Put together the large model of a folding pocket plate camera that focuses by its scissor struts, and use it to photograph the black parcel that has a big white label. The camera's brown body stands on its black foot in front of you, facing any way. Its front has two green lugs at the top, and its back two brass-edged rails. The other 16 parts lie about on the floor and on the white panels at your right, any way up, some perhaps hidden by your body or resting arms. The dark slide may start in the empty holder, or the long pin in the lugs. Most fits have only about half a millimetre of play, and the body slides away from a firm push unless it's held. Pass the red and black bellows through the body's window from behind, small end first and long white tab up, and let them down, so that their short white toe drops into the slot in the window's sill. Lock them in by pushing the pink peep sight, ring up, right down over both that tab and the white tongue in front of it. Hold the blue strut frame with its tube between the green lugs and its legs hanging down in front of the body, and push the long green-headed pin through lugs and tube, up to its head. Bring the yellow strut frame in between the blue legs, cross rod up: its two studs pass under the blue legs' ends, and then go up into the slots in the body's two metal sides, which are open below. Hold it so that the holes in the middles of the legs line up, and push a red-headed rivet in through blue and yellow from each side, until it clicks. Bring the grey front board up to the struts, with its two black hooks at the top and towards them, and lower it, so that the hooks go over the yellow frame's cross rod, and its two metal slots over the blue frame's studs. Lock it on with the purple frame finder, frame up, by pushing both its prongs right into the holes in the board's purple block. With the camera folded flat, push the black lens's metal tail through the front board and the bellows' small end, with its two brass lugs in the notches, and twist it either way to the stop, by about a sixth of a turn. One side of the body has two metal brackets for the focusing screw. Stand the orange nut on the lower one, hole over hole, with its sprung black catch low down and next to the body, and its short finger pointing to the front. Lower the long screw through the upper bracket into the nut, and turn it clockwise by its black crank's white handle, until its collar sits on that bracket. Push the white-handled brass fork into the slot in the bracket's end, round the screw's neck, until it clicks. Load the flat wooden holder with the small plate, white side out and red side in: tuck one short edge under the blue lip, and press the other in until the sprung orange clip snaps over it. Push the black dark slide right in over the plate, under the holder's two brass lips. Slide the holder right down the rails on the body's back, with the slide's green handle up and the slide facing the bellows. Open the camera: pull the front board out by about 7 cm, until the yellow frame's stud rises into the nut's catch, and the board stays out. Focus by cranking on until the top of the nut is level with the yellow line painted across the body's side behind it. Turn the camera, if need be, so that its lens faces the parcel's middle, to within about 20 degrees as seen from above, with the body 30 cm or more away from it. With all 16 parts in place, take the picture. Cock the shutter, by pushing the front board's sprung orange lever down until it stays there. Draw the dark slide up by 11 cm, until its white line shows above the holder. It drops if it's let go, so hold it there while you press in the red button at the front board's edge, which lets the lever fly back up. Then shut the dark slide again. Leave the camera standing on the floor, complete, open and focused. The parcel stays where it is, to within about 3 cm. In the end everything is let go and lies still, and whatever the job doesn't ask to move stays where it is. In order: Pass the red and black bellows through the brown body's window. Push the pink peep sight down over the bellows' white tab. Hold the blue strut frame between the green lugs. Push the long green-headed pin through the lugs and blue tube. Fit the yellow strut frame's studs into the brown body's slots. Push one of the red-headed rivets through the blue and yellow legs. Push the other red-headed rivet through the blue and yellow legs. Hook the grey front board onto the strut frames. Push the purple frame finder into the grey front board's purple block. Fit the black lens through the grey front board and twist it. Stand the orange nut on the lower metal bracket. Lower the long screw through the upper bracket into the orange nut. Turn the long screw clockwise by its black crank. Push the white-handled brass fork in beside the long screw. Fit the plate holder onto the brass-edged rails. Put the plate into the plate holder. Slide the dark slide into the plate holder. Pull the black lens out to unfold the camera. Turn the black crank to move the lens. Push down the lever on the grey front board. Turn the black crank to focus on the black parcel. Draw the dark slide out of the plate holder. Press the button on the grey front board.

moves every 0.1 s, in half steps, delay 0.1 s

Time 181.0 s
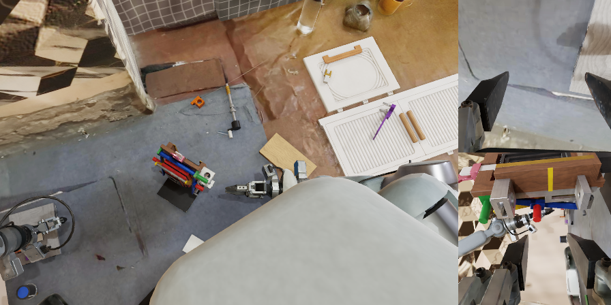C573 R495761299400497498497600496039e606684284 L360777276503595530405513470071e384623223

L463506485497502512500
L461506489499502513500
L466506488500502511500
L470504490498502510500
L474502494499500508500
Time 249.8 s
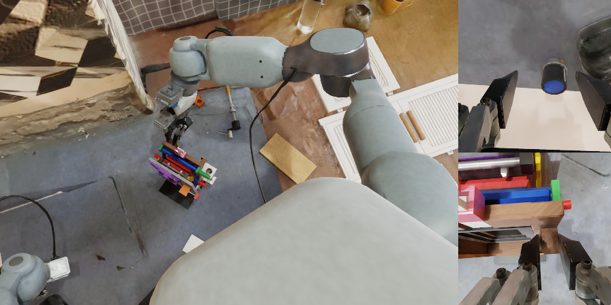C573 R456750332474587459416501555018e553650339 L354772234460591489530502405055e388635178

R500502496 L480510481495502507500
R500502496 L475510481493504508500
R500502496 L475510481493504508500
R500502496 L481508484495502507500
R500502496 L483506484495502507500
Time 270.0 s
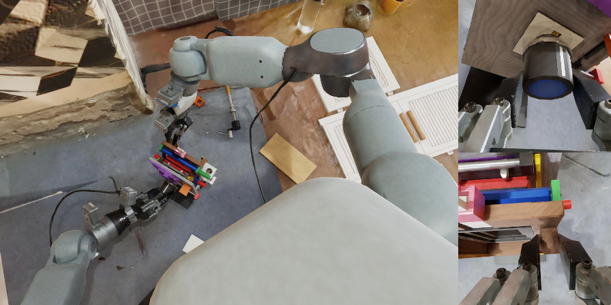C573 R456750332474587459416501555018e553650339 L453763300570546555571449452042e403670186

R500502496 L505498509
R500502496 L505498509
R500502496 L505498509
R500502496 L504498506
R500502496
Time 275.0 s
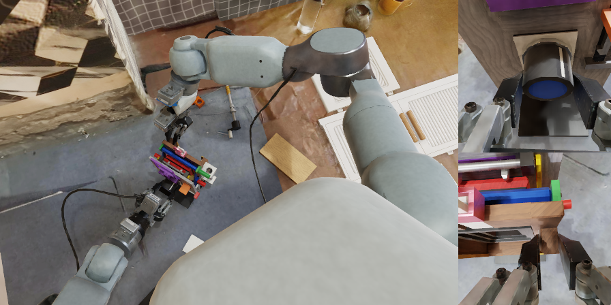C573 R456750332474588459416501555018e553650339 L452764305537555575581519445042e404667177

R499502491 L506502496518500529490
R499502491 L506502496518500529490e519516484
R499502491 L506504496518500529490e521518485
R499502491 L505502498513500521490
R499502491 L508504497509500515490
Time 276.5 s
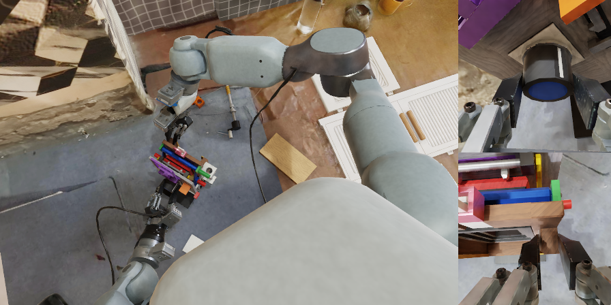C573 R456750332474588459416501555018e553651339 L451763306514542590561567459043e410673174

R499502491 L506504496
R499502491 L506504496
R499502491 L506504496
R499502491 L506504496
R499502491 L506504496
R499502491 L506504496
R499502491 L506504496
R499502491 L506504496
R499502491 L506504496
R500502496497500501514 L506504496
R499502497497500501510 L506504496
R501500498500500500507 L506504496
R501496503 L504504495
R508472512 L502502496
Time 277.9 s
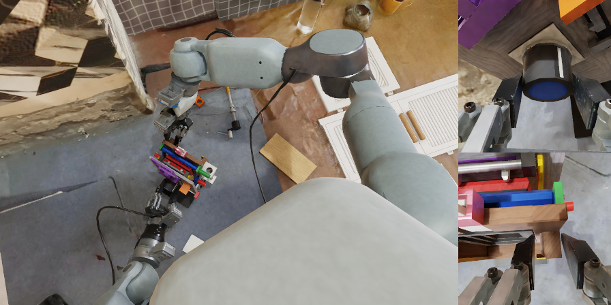C573 R456751331474587459416501555027e554650339 L451763306514542590561568459043e410673175

R514448523 L500500500
R518442540499508502515
R520448545498516504515
R521484543500526504510
R515512537500532506500
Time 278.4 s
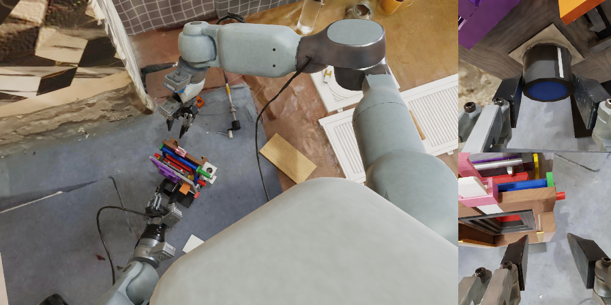C573 R460742340468587462423500564042e562648340 L451763306514542590561568459043e410673175

R517530527498534506500
R520532530498538506500
R518530531499538508500
R518532531499538508500
R516532528498538506500
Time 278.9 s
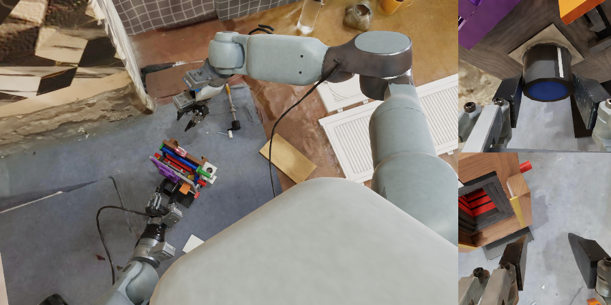C573 R464752347452584475449496586042e575653336 L451763306514542590561568459043e410673175

R518532531498536506500
R518530531499536508500e541536469
R519532534500538506500e540536465
R518532531498538506500
R516530530497538507500
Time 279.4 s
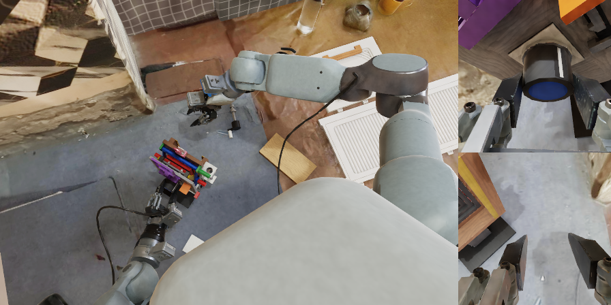C573 R468761355442581493481495598042e585661329 L451763306514542590561567459043e410673175

R519532534497538507500
R521534534498538506500
R520534536500538506500
R518534535500538506500
R517536533498538506500
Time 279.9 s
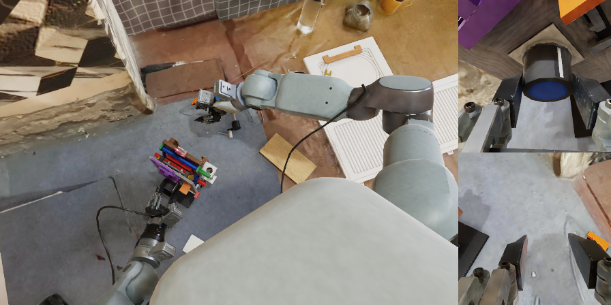C573 R472771363439578513516496599042e589669321 L451763306514542590561568459043e410673175

R516534535499538508500
R518534535499538508500
R521536534498538506500
R510518523498522504500e494528472
R509514521500520504500e494526474
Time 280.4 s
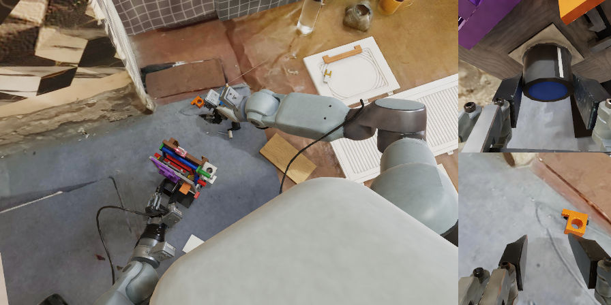C573 R475780370442575531545498590042e589677313 L451763306514542590561568459043e410673175

R512516529500526504500
R512522522498524504500
R507510516498512504500
R506506517499510502500
R507506520501514503500
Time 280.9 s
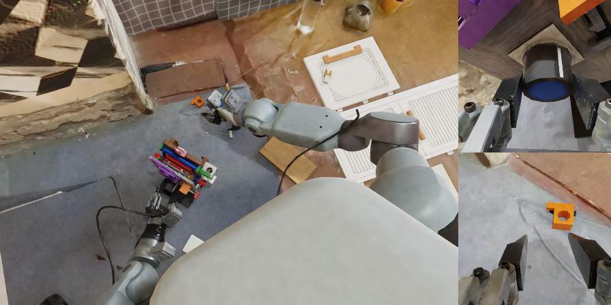C573 R477784374446574540558499581042e587682308 L451763306514542590561568459043e410673175

R503508514500514504500
R506510511498512504500
R507506516499512502500
R506504517499512502500
R503504514499508502500
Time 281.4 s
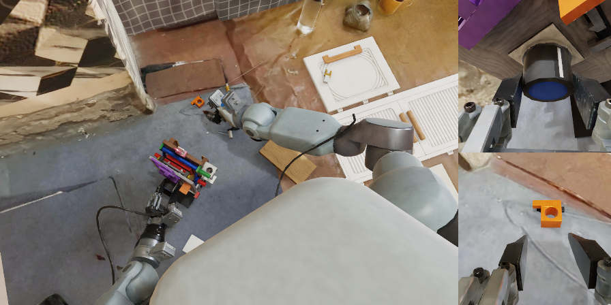C573 R478787376449573545567501574042e585684306 L451763306514542590561568459043e410673175

R504502510
R503498508
R500494506
R500494506
R500496506
R500496506
R500496504
R498496504
R498496506
R498496506
R498496504
R498494504
R498494504
R483514521503504503500
R467534538503504503500
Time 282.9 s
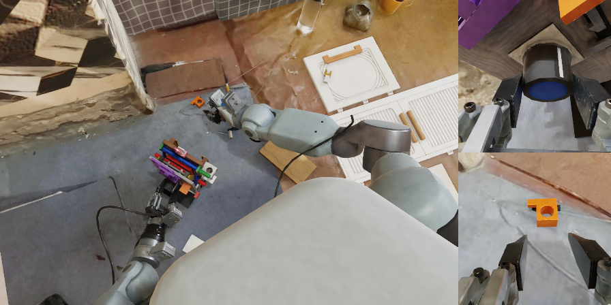C573 R477788378449572547569501573042e581685306 L451763306514542590561568459043e410673175

R477530530
R489528532503504499500
R486534535
R477532525
R485524526
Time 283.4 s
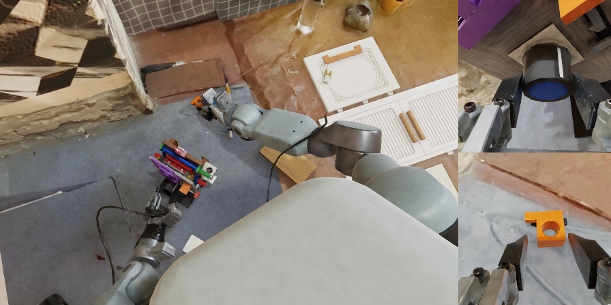C573 R469796384449571548570502572042e568688306 L451763306514542590561568459043e410673175

R498516521
R500508511
R501502507502500501475
R500498504501500503475
R499498502500500500482
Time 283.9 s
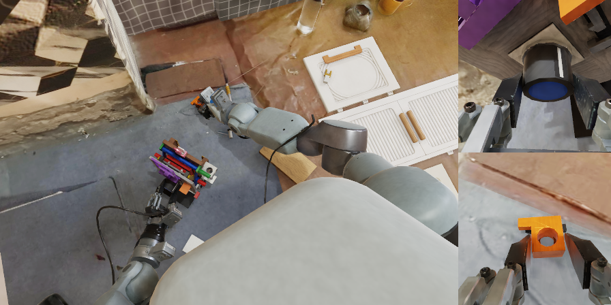C573 R469799387449571549570501571028e563688307 L451763306514542590561568459043e410673175

R499498502500500500489
R499498502500500500489
R499498502500500500489
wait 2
R498468504
R498440504
R494408504
R488392502
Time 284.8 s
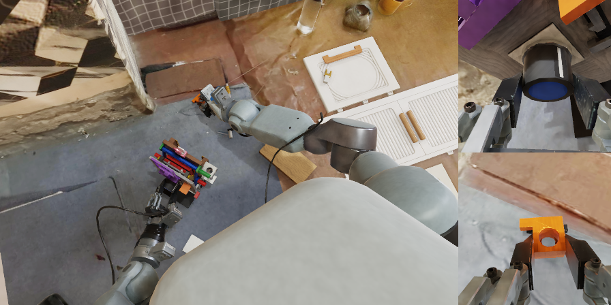C573 R471791387451572549571500570028e568687308 L451763306514542590561568459043e410673175

R486426498
R485466500
R494496498
hold
hold
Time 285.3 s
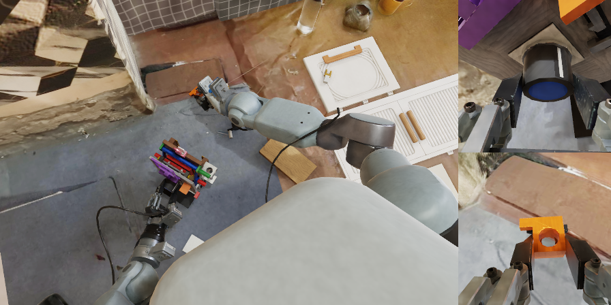C573 R469781387450571549570501571028e577685308 L451763306514542590561568459043e410673175

R515488478502502501490
R533478455503504499490
R539474441503504497490
R532468442505504498490
R529466440
R534470443503502499490
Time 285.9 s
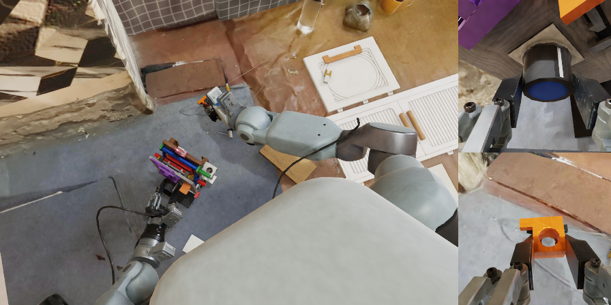C573 R479777374454571554573496568028e589685302 L451763306514542590561568459043e410673175

R537470446505504498490e550498462
R534468443504504500490e547498459
R535470441503504499490
R537470446505504498490
R535468445505504498490
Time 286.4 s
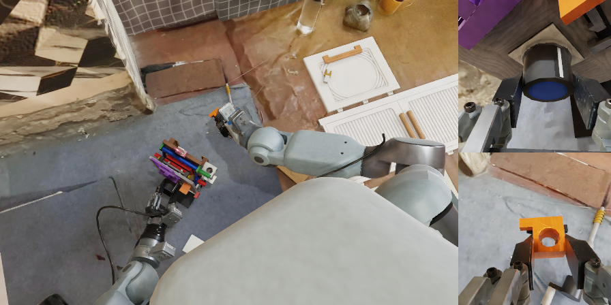C573 R489771361459570559576491564028e602683294 L451763306514542590561568459043e410673175

R536470443505504498490
R532470444
R529474439503502499490
R525476443e530490469
R511484435500496500490
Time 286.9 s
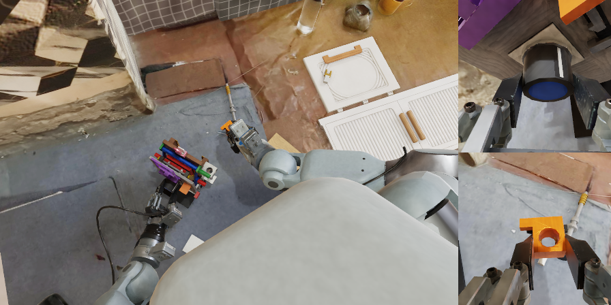C573 R498765346462569562578488562028e611679287 L451763306514542590561568459043e410673175

R508486434499494502490
R505490446499494502490
R491500442497490503490
R480502438497486503490
R480504438495486502490
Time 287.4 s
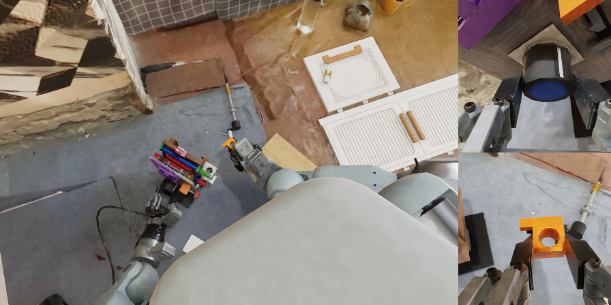C573 R498764331457569558573490567028e615678283 L451763306514542590561568459043e410673175

R475508440494484504490
R468510441493482506490
R470512442494482504490
R481508466497490503490e500504489
R483506473497492503490e498506488
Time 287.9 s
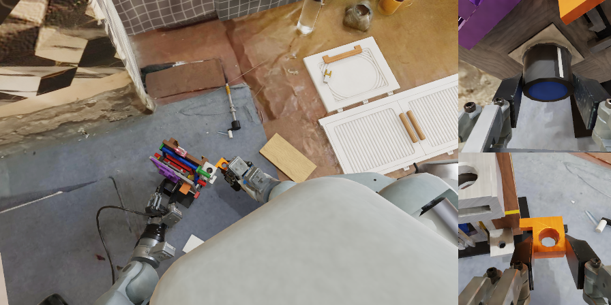C573 R491766316447570547564496577028e615677283 L451763306514542590561568459043e410673175

R485506474497492503490
R485506474497492501490
R486506475497492501490
R487504479499492502490
R492502488
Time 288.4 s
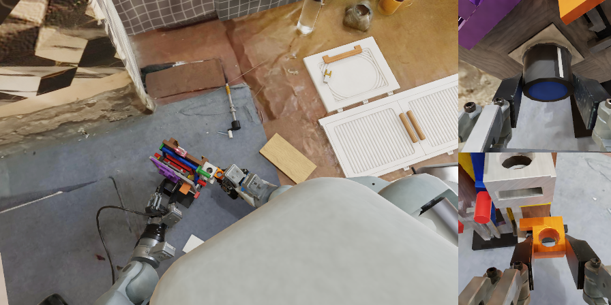C573 R488768310443571542559499581028e615678281 L451763306514542590561568459043e410673175

R491502490499496502490
R489502489
R491502490497496501490
R492502488
R495500496
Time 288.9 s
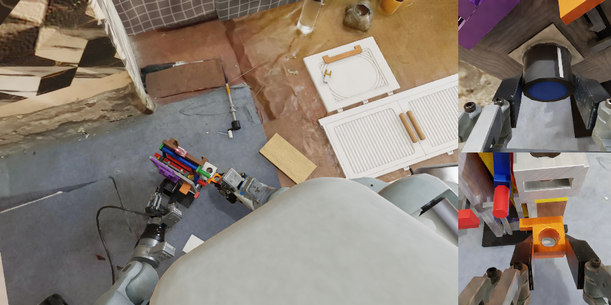C573 R486768307441571539557501582028e614679281 L451763306515542590561568459043e410673175

hold
hold
hold
R494502504
R488504508500498500490
R487506510
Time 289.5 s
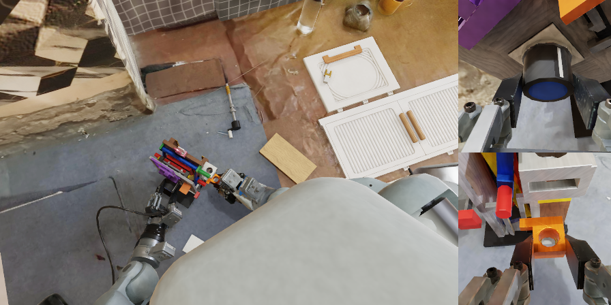C573 R485769307441571539556501583028e613680281 L451763306515542590561568459043e410673175

R489506511
R493504506
R491504507
R488504508498498499490
R491504507
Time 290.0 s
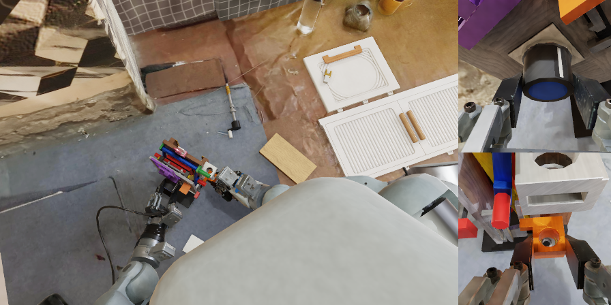C573 R483770309441571538555501583028e611681282 L451763306515542590561568459043e410673175

R496500505
R499500502
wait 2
R496502505
R495502507501500503490
R496506505
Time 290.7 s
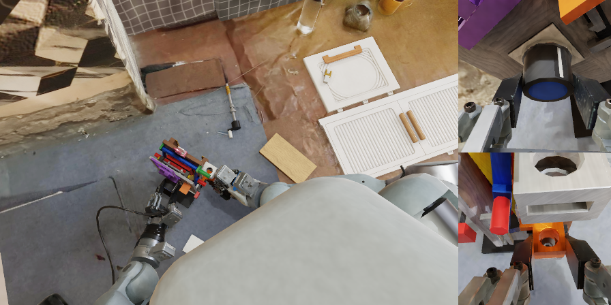C573 R482771310440571538555502584028e610681283 L451763306515542590561568459043e410673175

R498510504
R499506502
hold
hold
hold
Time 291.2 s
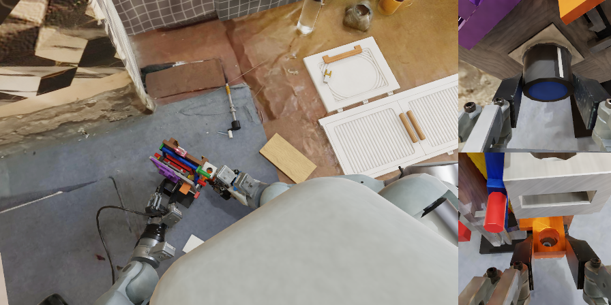C573 R482772310440571538555501584028e610682283 L451763306514542590561568459043e410673175

hold
hold
hold
hold
hold
hold
hold
hold
hold
R497500501
R497502503
R497502501
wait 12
R497502501500500500514
R497502501500500500512
R499502502500500500509
hold
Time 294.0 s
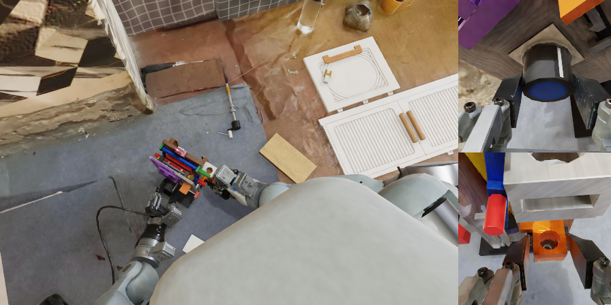C573 R481773310440570538555502584039e610682283 L451763306514542590561568459043e410673175

R500500500
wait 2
R515482489
R531464478
R544446471503494497500
R547434470505488493500
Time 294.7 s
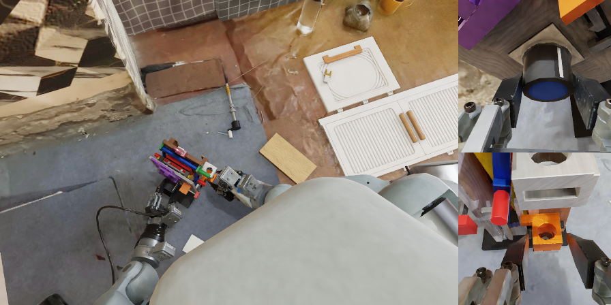C573 R487767308440571538554500584039e615677284 L451763306514542590561568459043e410673175

R540434477509480489500
R530438480513474484500
R525440486516472483486
R524440488515472485486
R521454496515470485490
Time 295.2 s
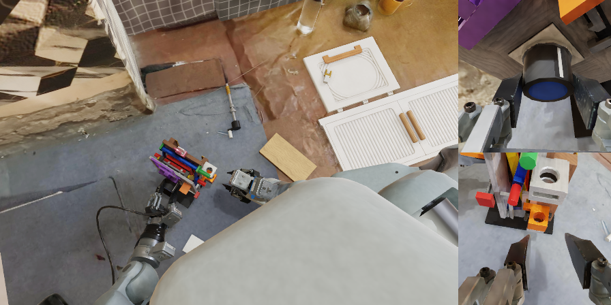C573 R497753304443575534533483593028e623664291 L451763306514542590561568459043e410673175

R521464502516470483500
R516480513516472483500
R511490520516472483500
R509504530516472483500
R509512536516472483500
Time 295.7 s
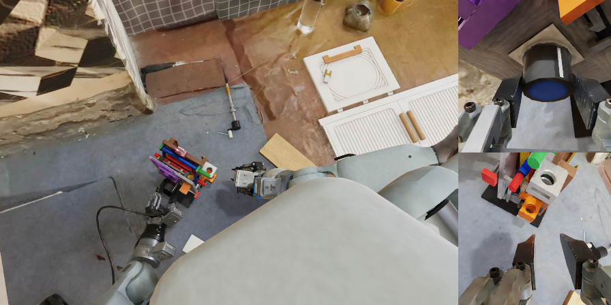C573 R500748308446579530503466594025e624656300 L451763306514542590561568459043e410673175

R510522543516472483500
R511528548516474483500
R512530550516474481500
R511530548516472481500
R508528549516472481500
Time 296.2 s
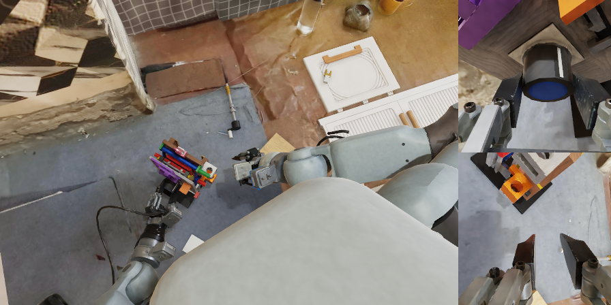C573 R503755320452583529473455585025e620653308 L451763306514542590561568459043e410673175

R507530546516474483500
R504528547516474483500
R509530547516472481500
R506528548516472483500
R509530547514474482500
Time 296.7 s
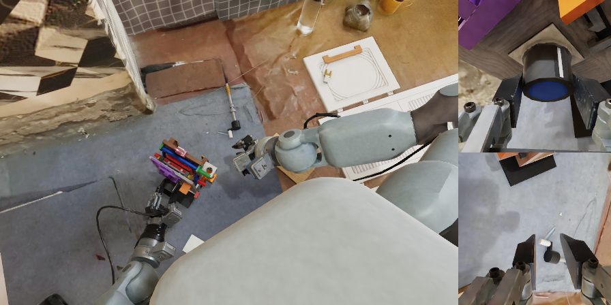C573 R504761332457585530445450567025e614652315 L451763306514542590561568459043e410673175

R509530547516474483500
R507530546516472483500
R510530545516472481500
R508528549516474481500
R507530546516474483500
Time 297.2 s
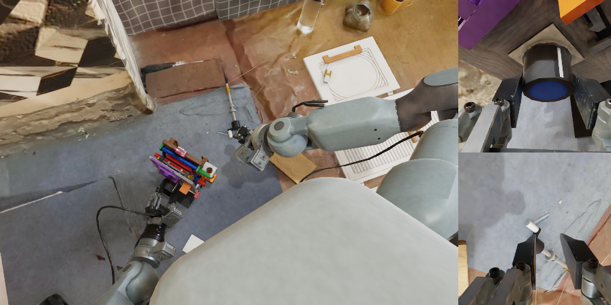C573 R505768344463587532423452542025e607653321 L451763306514542590561568459043e410673175

R507530546516472483500e479512509
R512530546515472480500e479512509
R509528547514474482500
R508528549516474483500
R511530548516474481500
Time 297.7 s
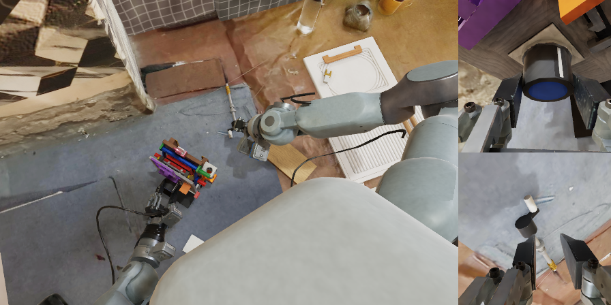C573 R506774356468588536409461513025e601654324 L451763306514542590561568459043e410673175

R508520527509484489500
R505516524507486492500
R506518526511484489500
R506518528509484489500
R505512515505490493500
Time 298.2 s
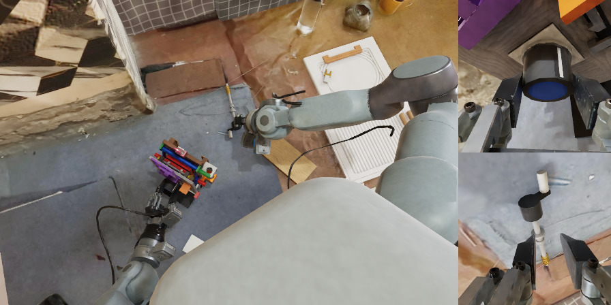C573 R507779364471587539405471495025e596655327 L451763306514542590561568459043e410673175

R507508516504494495500
R504510512504492495500
R501510513505490493500
R504510512505492493500
R504508512504492495500
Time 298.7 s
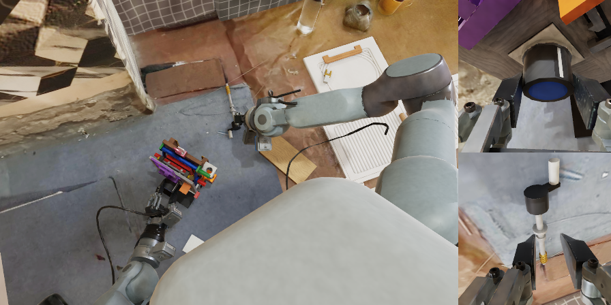C573 R507780367472587541404476487025e593655328 L451763306514542590561568459043e410673175

R506510511504492495500
R504508510504494495500
R501506503
hold
hold
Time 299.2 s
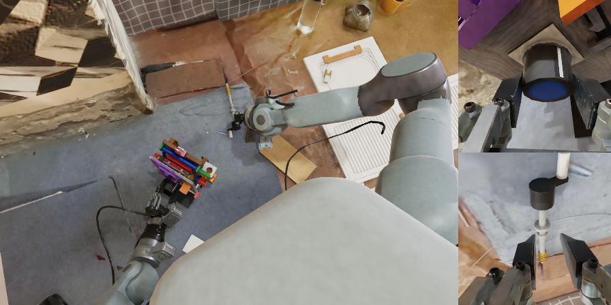C573 R507782369473587542404479482025e591656329 L451763306514542590561568459043e410673175

hold
R495528511
R487554521500502500500
R494544515
R500540515
R494546521
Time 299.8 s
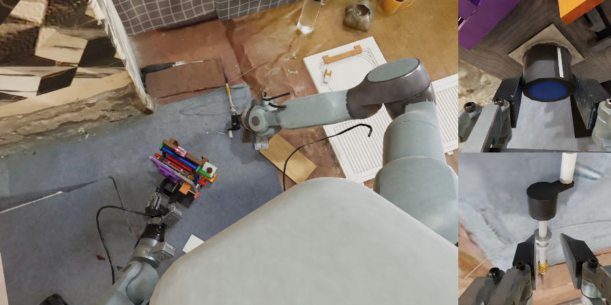C573 R505790373473587542404479483025e585661328 L451763306514542590561568459043e410673175

R491544518
R495536517
R501520513
R502510505
R501504503498502499475
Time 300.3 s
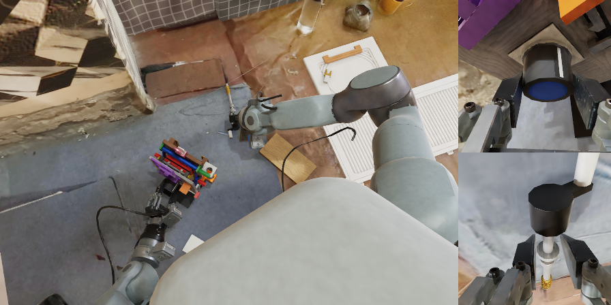C573 R504798376474587542404479483025e580665327 L451763306514542590561568459043e410673175

R498502499497502501475
R496498498499502502485
R499498502500500500491
R500500500500500500491
R500498500499500502491
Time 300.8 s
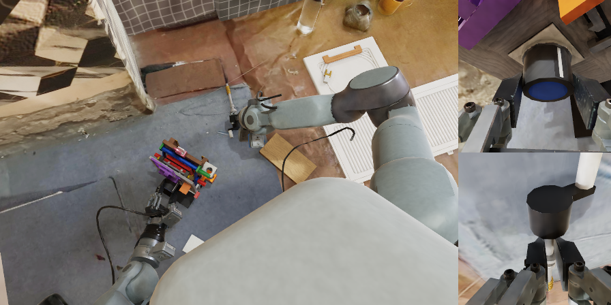C573 R504798376474587542404479483010e580665327 L451763306514542590561568459043e410673175

hold
hold
R499470502
R497442501
R495412502
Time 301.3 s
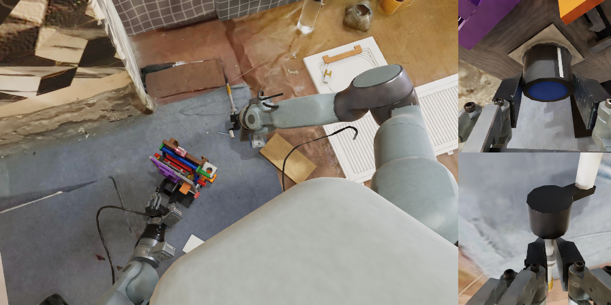C573 R505793376475587542403480484010e582663328 L451763306514542590561568459043e410673175

R488398497
R486434497e532478502
R486474497e510500496
R496500494
hold
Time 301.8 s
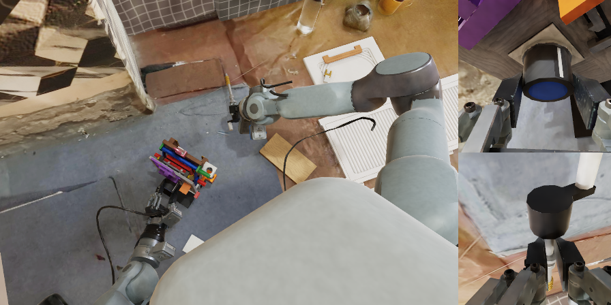C573 R503780376473587541404478483010e589656330 L451763306514542590561568459043e410673175

hold
hold
R494466478488508504491
R487432458474516506491
R474406457471516512491
R470404457473514513491
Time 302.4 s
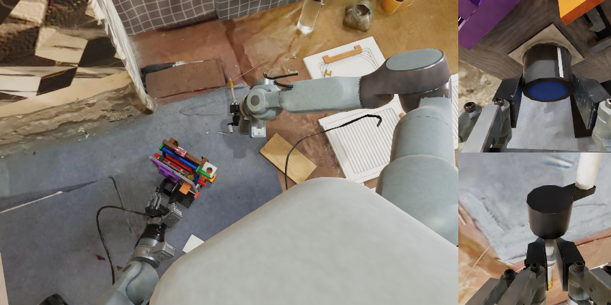C573 R502771369474592530404474496010e594652330 L451763306514542590561568459043e410673175

R477410452471514512491
R475410451469516511491
R476412453469516511491
R474416453469516513491e526488489
R480428455471516512491e524494488
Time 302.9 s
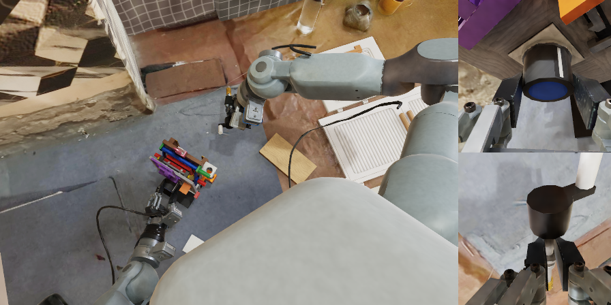C573 R498750355468594507408467520010e601645329 L451763306515542590561568459043e410673175

R482436458472516510491
R485442457472514510491
R484444459472514510491
R484444459473516508491
R483446456472516510491
